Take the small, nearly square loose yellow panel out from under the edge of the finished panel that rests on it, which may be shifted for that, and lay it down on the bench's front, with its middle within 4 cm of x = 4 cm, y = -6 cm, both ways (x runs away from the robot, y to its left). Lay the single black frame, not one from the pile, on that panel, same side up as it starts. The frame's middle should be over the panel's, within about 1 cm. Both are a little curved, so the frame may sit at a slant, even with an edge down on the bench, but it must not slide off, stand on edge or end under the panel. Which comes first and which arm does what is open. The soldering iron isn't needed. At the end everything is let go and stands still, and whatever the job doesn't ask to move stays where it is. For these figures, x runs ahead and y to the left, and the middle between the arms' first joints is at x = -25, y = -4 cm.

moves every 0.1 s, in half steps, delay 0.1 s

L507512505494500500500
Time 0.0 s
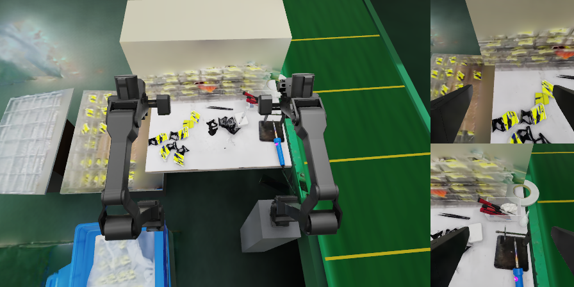C563 R560675384497565576600499505086 L443676379494564577600504504087

L512522507489500500500
L530550517477500499494
L541572526464500498494
L555594534453500498491
L561606536447500497500
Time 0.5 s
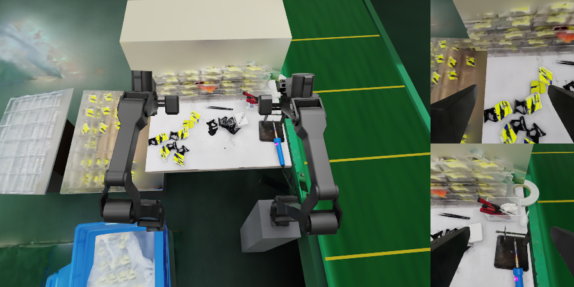C563 R560675384497566575600499505086 L450688382495578562600504502077

L566612539445500496490
L564612538445500496500
L563610535445500496488
L560610532442500498500
L547600526455498498495
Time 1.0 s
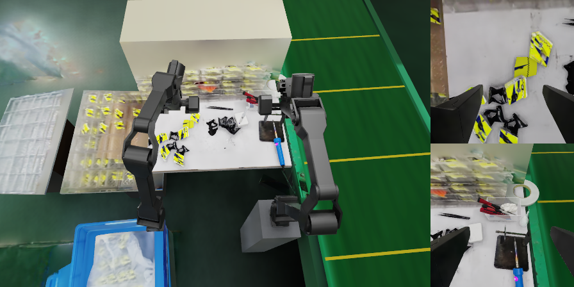C563 R560675384497566575600499505086 L465716390497598518600503501059

L536590522470498498507
L522562516484500497500
L513542510490500498500
L507516505
L504504502
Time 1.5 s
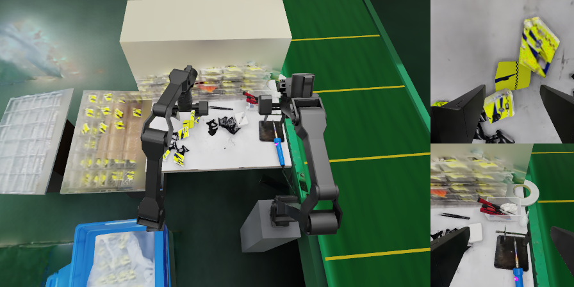C563 R560675384497566575600499505086 L472733393497600497600503501059

hold
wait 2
L500510496
L500522489
L501532492
L502536496
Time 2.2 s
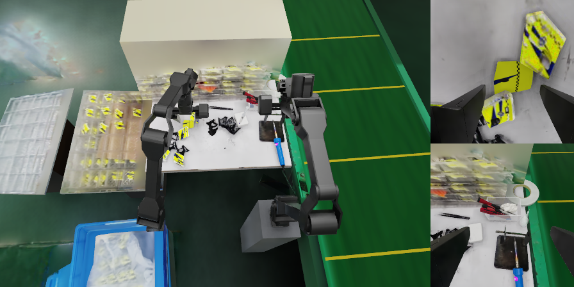C563 R560675384497566575600499505086 L472737392498600497600503501059

L500528500
L500522500
L500512500500500500460
L500504500500500500460
L500500500500500500460
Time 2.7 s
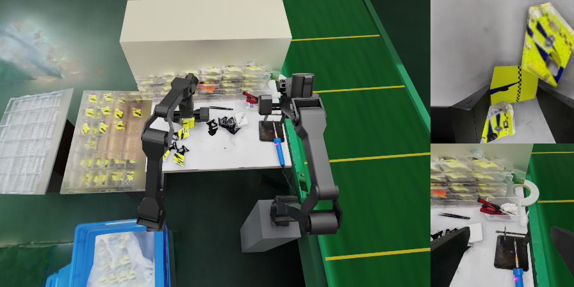C563 R560675384497566575600499505086 L473742392498600498600502500046

L500502500500500500460
L500500500500500500460
L500502500500500500460
L491498505
L481498509
L481478509
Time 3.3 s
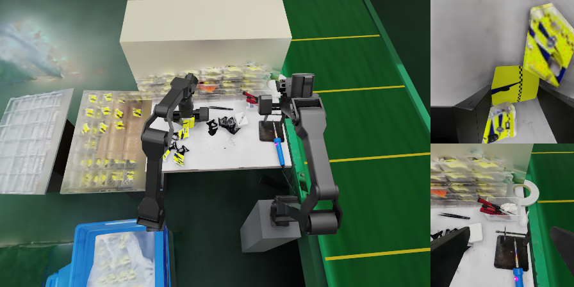C563 R560675384497566575600499505086 L472742392498600498600502501044

L486462507
L496458505
L497462501
L500478500
L499490502
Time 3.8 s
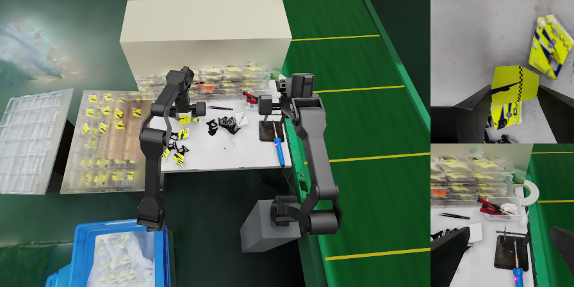C563 R560675384497566575600499505086 L469734393498600497600502501044

hold
hold
hold
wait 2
L510498491
L519500480
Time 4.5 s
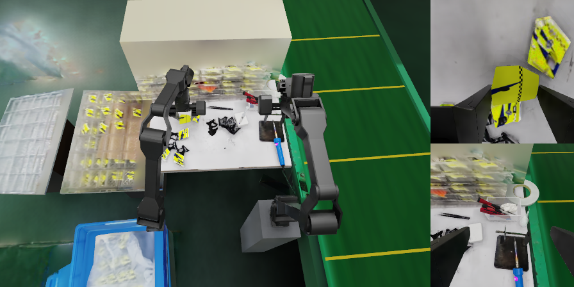C563 R560675384497566575600499505086 L469733393498600497600502501044

L544502458
L562500441
L577500424
L585500416
L588500413
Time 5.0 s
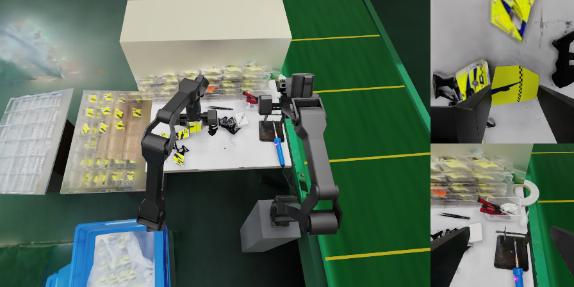C563 R560675384497566575600499505086 L485733378497600498600503500044

L590500414
L577510426
L563520438
L533534468
L511542489
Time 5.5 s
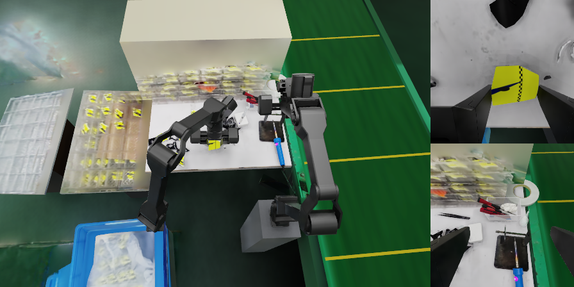C563 R560675384497566575600499505086 L502736362497600498600503500044

L497534501
L498524499
L502510501
L500504500
hold
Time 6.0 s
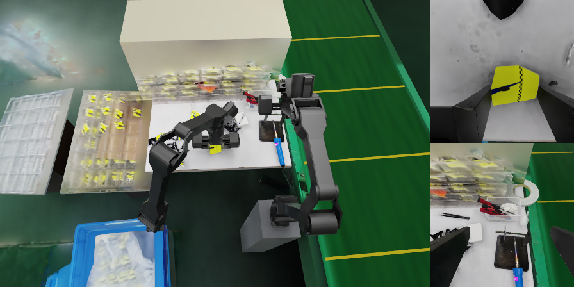C563 R560675384497566575600499505086 L502742361497600498600503501044

hold
L500500500500500500517
L500500500500500500517
L500500500500500500516
hold
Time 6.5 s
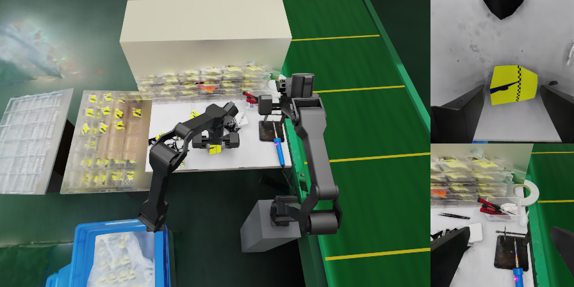C563 R560675384497566575600499505086 L502742361497600498600503501061

hold
hold
hold
hold
L500490500
L500478500
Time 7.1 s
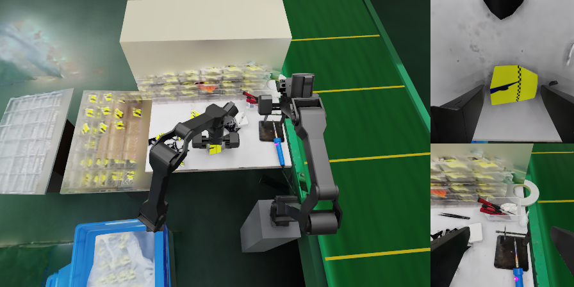C563 R560675384497566575600499505086 L502742362497600498600503501060

L500454506
L496434514
L494448541500530500506
L491474563500560500506
L487494582500576500509
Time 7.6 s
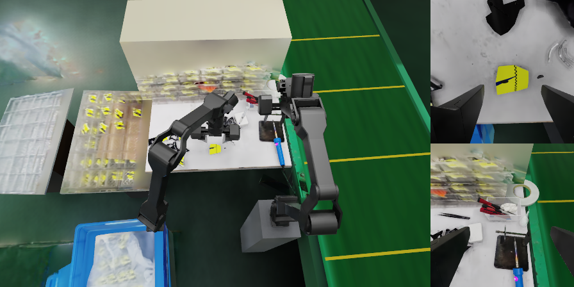C563 R560675384497566575600499505086 L502731367497600498599503489065

L486500590500576500500
L487502582500566500507
L488502571500558500500
L493502547500540500505
L494500530500526500500
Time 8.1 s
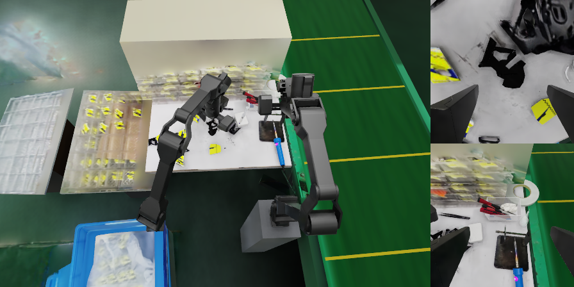C563 R560675384497566575600499505086 L498731386498600498577500436075

L498500514500510500500
L500502504
hold
hold
hold
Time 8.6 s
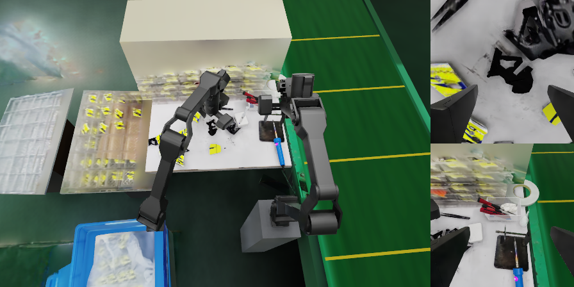C563 R560675384497566575600499505086 L497732389498600498572500430076

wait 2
L498514499
L496530498500502500500
L496544498
L498546499
L500536500
L502524501
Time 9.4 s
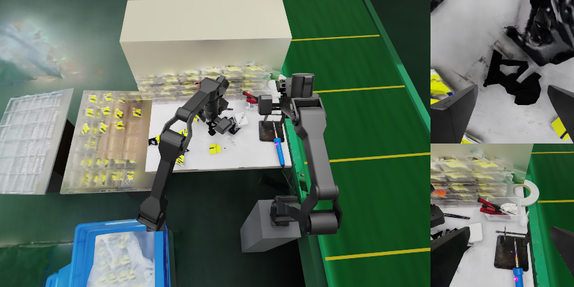C563 R560675384497566575600499505086 L496740388498600498571500430076

L500512500500500500460
L500502500500500500460
L501502498500500500460
L501502498500500500460
L501504498498500499460
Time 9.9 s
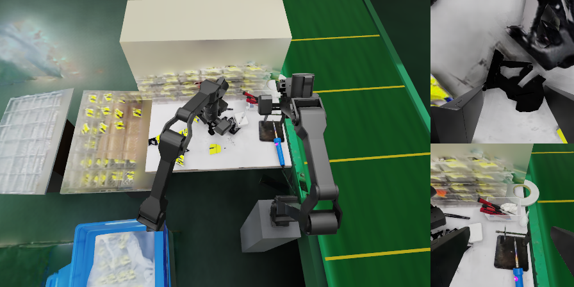C563 R560675384497566575600499505086 L496742388498600499571501430060

L501502498498500499460
hold
L499488497
L497472497
L499462497
L497458497
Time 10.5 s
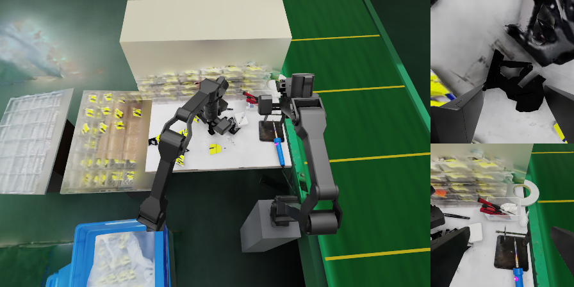C563 R560675384497566575600499505086 L496739388498600498571500430060

L498474499
L500490500
hold
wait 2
L501498487
L502498475
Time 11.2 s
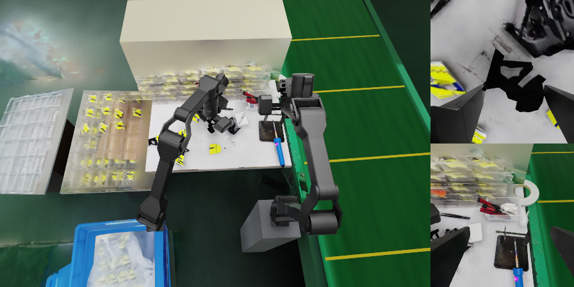C563 R560675384497566575600499505086 L496735386498600498571500430060

L505498441
L510496415
L513498397
L512500394
L508516430
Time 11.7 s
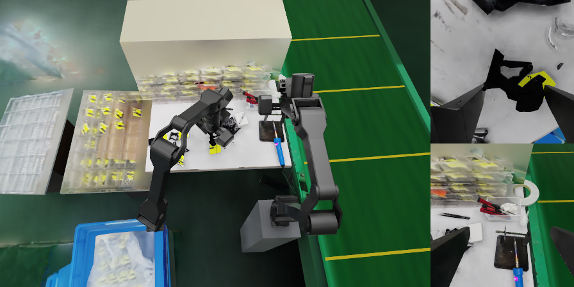C563 R560675384497566575600499505086 L498734369498600498571500430060

L504530465
L499528491
L499522497
L499508502
hold
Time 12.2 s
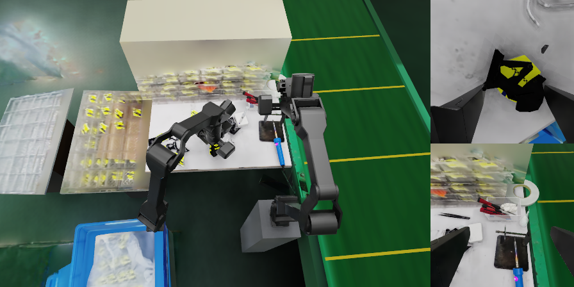C563 R560675384497566575600499505086 L499739361498600499571501430060

hold
hold
L500500500501500503519
L499500502502500501519
L500498500500500500518
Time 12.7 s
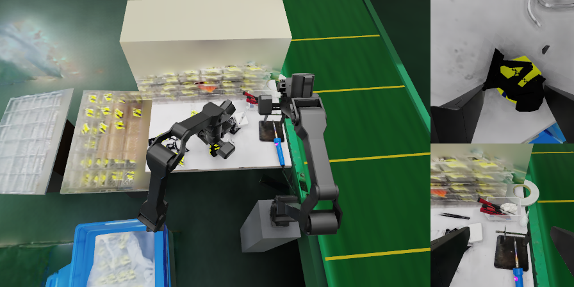C563 R560675384497566575600499505086 L499740362498600499571501430069

hold
L500490500
L500482500
L500464500
L500450500
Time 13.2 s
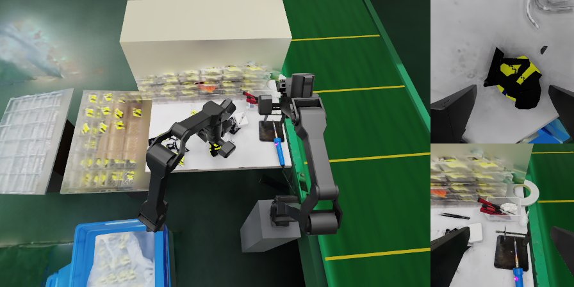C563 R560675384497566575600499505086 L499736362498600499571501430078

L500438500
L503432499
L501446498
L500466500
L500486500
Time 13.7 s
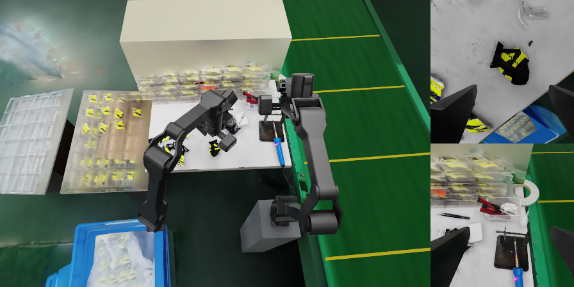C563 R560675384497566575600499505086 L499723362498600499571501430078

L502494501
hold
hold
hold
hold
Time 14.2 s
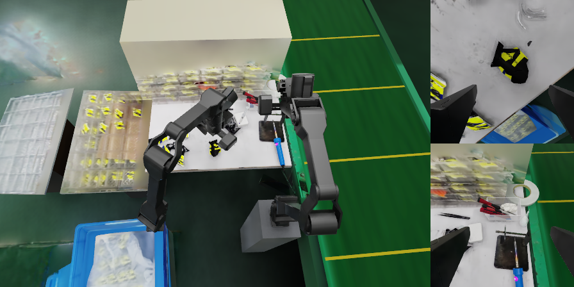C563 R560675384497566575600499505086 L499722362498600499571501430078

hold
hold
hold
hold
hold
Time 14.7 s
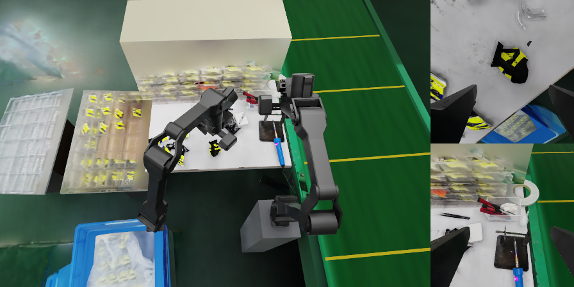C563 R560675384497566575600499505086 L499722362498600499571501430078

hold
hold
hold
hold
hold
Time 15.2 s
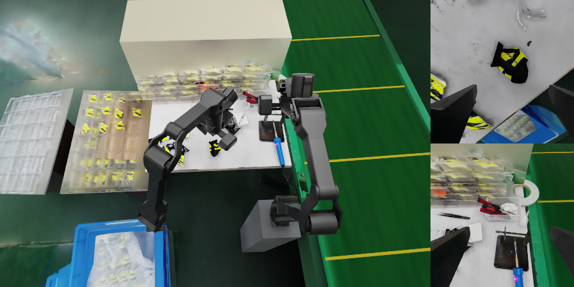C563 R560675384497566575600499505086 L499722362498600499571501430078

done
